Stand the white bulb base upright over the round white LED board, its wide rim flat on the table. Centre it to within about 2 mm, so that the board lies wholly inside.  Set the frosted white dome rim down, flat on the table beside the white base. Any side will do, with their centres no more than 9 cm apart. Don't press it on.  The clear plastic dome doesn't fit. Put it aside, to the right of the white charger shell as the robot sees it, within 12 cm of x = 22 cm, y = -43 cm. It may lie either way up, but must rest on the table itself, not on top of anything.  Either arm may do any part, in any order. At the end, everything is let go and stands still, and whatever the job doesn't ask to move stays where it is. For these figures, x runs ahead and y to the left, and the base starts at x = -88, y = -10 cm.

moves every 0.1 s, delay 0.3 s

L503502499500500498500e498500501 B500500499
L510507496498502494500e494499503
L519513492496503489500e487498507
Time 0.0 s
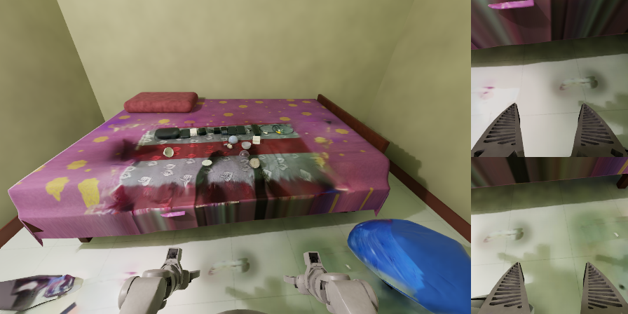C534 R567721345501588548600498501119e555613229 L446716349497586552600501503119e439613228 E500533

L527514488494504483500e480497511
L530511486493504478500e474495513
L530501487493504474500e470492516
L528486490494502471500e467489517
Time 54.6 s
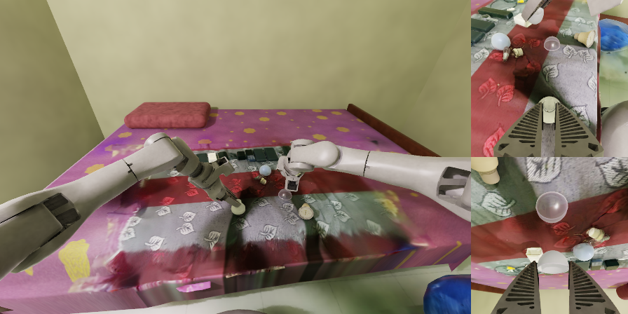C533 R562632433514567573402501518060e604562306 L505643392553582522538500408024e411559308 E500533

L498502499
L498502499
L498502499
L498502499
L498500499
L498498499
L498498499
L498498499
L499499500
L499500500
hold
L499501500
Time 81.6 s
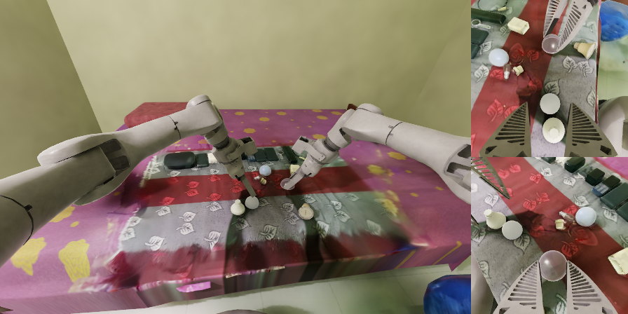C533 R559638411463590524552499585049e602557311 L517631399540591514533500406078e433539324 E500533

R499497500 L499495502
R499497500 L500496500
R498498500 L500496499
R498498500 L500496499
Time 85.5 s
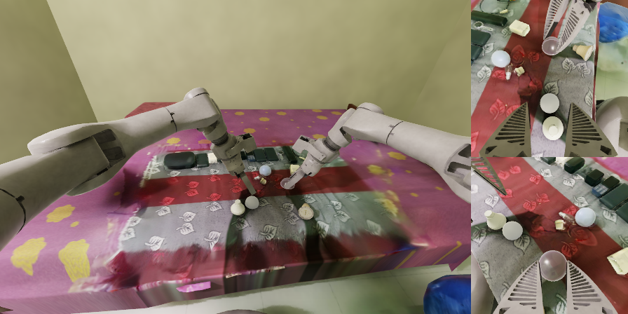C533 R559637412463590524553499585049e603557310 L516627398540591514533500406078e432534324 E500533

R515502502500505500500
R517503502500506500500
R516503502500506500500
R516503501499506500500
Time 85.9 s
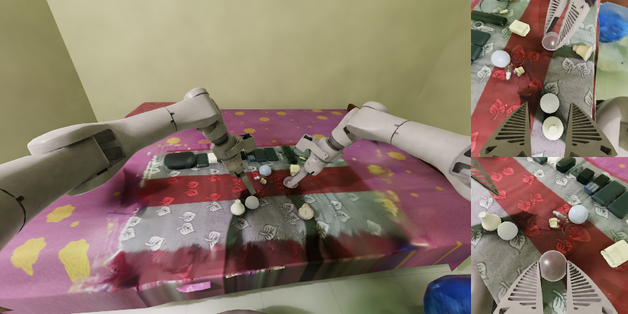C533 R564636413465590527558499581049e604557310 L516627398540591514533500406078e432534324 E500533

R515503501500505500500
R513502502500505500500
R513503501499505500500
R514503502500505500500
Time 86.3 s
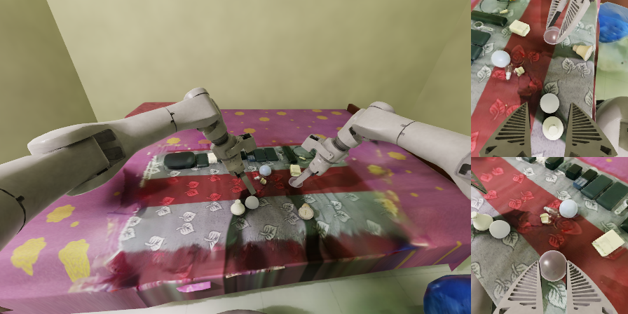C533 R570636414466590529564499577049e605557309 L516627398540591514533500406078e432534324 E500533

R516502502500506500500
R517503501500506500500
R516503501500506500500
R517504501499506500500
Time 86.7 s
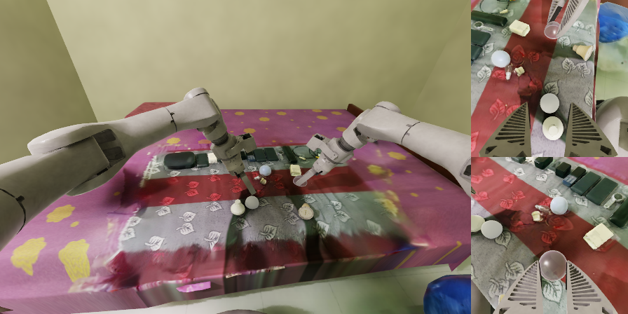C533 R575637415468590531569499572049e606557308 L516627398540591514533500406078e432534324 E500533

R516504501499505500500
R513502502500504500500
R512501502500505500500
R516503501500506500500
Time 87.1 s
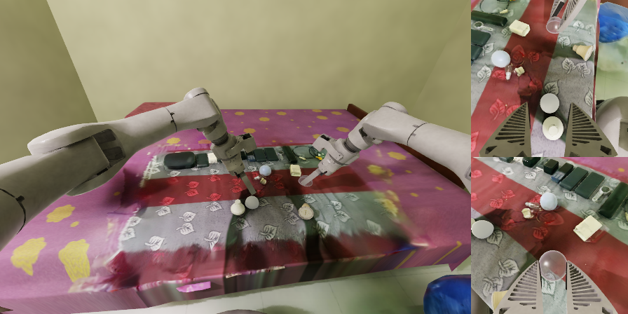C533 R581637416471590533574499567049e607557307 L516627398540591514533500406078e432534324 E500533

R517504501500506499500
R518504501499506499500
R516503501499506500500
R515501502500506500500
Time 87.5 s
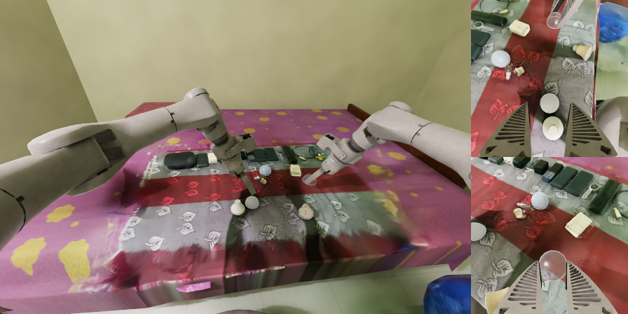C533 R586637417473589536579499562049e608557307 L516627398540591514533500406078e432534324 E500533

R515502502500506500500
R514504500499504500500
R514503501500504500500
R514501503500505500500
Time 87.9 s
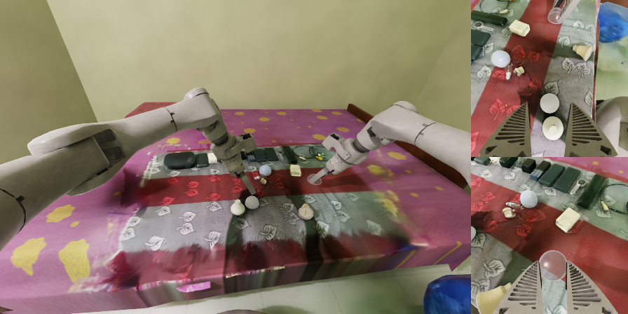C533 R591637418476589538583499556049e608557306 L516627398540591514533500406078e432534324 E500533

R516502502500506500500
R516503501500506500500
R515503501500506500500
R517504501499506500500
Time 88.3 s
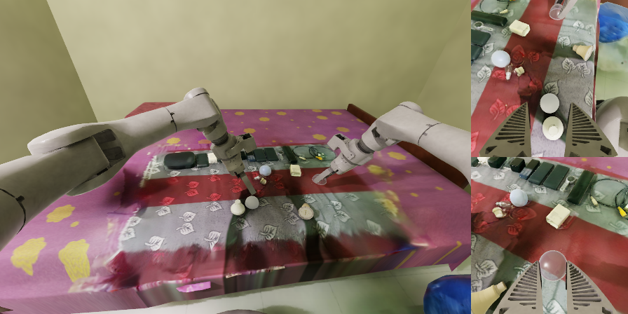C533 R597637419478589539587499550049e608557306 L516627398540591514533500406078e432534324 E500533

R517504501499506500500
R512501502500504500500
R512500503500504500500
R514500503500505500500
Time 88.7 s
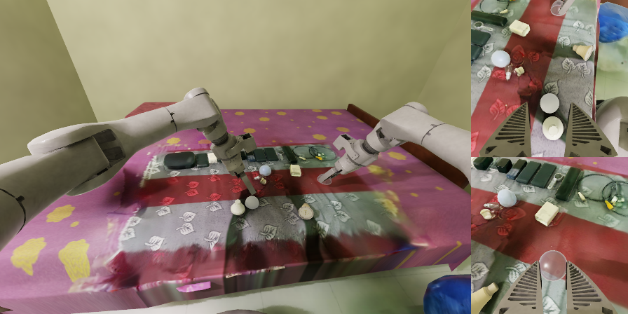C533 R603639419481590540590500543049e607557307 L516627398540591514533500406078e432534324 E500533

R515499504500506499500
R514500504500506500500
R513500504500506500500
R515499504501506500500
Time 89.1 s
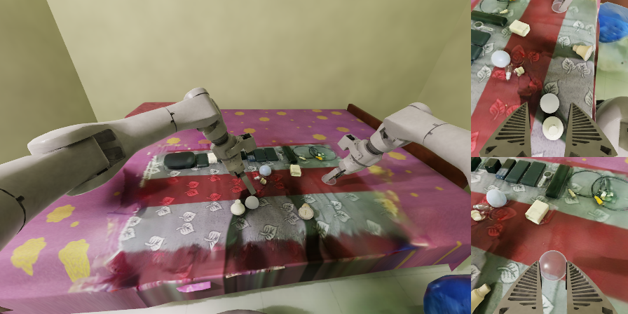C533 R609639420484590541593499537049e606557308 L516627398540591514533500406078e432534324 E500533

R514499503501505500500
R512502501500504500500
R512505501499504500500
R512505503500505500500
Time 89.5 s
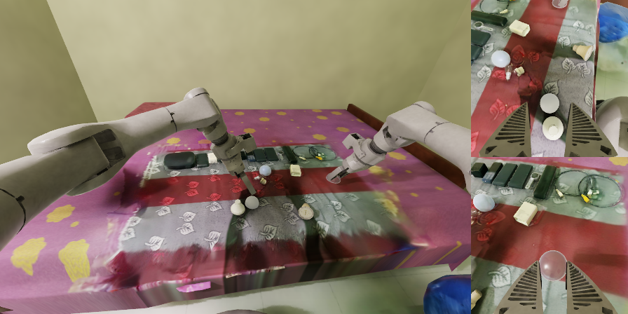C533 R614638422487589543595499530049e605557309 L516627398540591514533500406078e432534324 E500533

R513504504501505500500
R513506504501505500500
R512508502500504500500
R507511502
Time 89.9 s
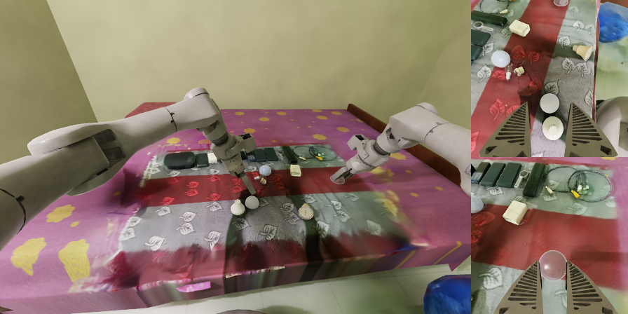C533 R619640423490590543597499524049e603556310 L516627398540591514533500406078e432534324 E500533

R504512503500501499500
R502514502
R502514502500501500500
R502515501
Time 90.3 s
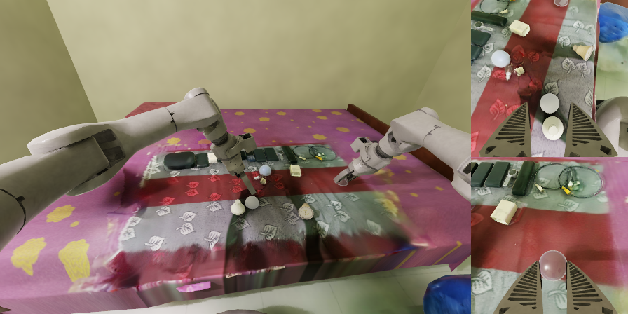C533 R623644423492590543598500519049e600557312 L516627398540591514533500406078e432534324 E500533

R499514501
R498510501e494504501
R499509500
R500509500
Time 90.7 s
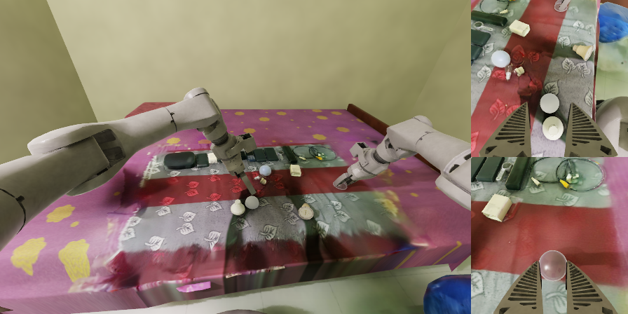C533 R623650423492590544598500518049e596558314 L516627398540591514533500406078e432534324 E500533

R499506500
R499501502e500502499
R499500501501500499532e503503497
R502497502501500500532e502503498
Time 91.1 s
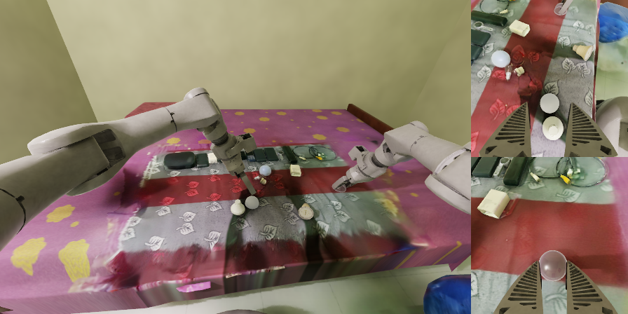C533 R623653423492590543598500518049e594558315 L516627398540591514533500406078e432534324 E500533

R504507494499500499518e498503500
R501504498
R500505497
R503504496
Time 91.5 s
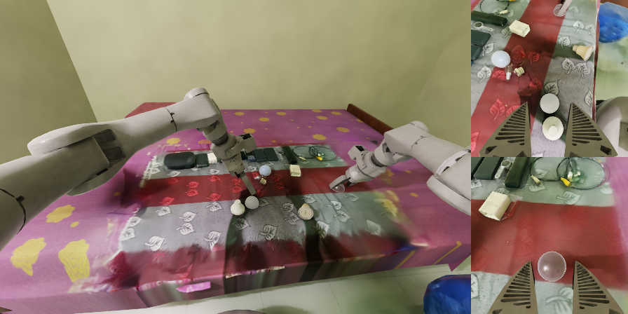C533 R623651424492589545598500518080e595559314 L516627399540591514533500406078e432534324 E500533

R503502498
R503499497e503498499
R502495497
R503489495e516497492
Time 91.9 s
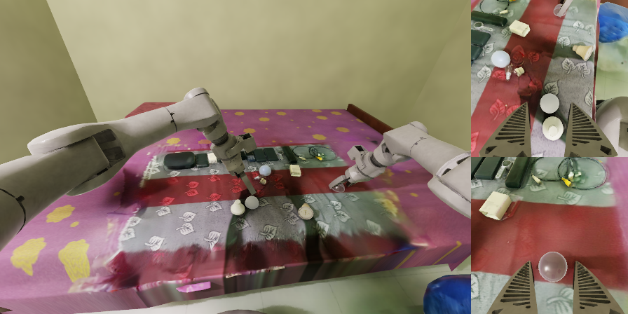C533 R623652424492589544598500518080e596560313 L516627399540591514533500406078e432534324 E500533

R504483493
R506470493
R506464493
R506465492
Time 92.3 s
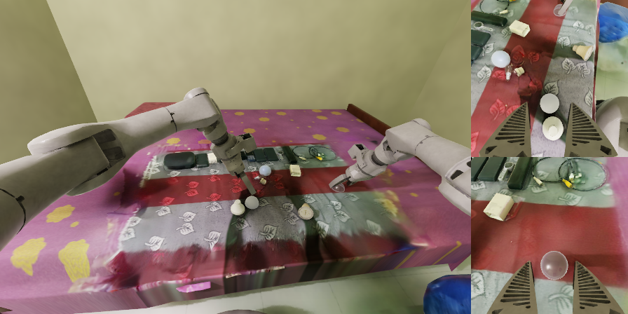C533 R622648422492589544598500519080e600559311 L516627399540591514533500406078e432534324 E500533

R505464493
R503471496
R503480498
R502490499
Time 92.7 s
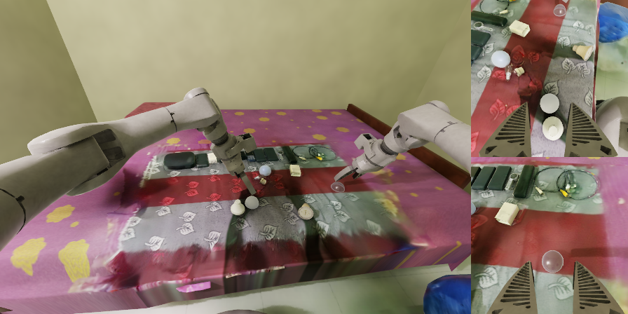C533 R623634419492590544598500519080e607556308 L516627399540591514533500406078e432534324 E500533

R501496500
hold
hold
hold
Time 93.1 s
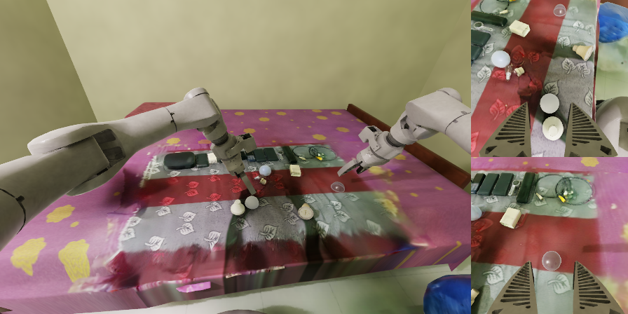C533 R624629419493589544598499518080e609554307 L516627399540591514533500406078e432534324 E500533

hold
hold
hold
hold
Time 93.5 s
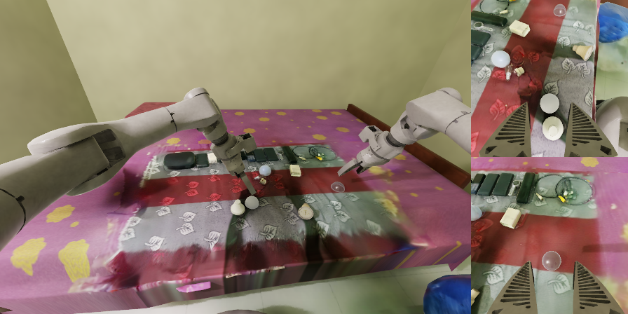C533 R624629419493589544598499518080e609554307 L516627399540591514533500406078e432534324 E500533

hold
hold
hold
hold
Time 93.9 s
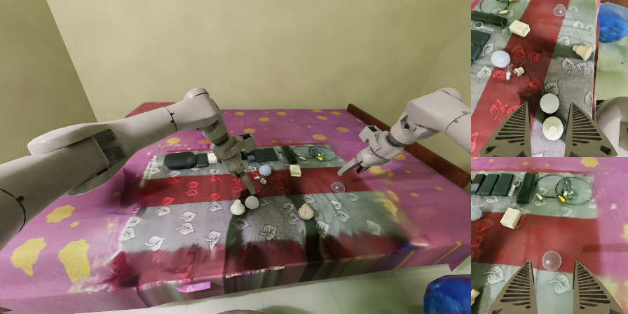C533 R624629419493589544598499518080e609554307 L516627399540591514533500406078e432534324 E500533

hold
hold
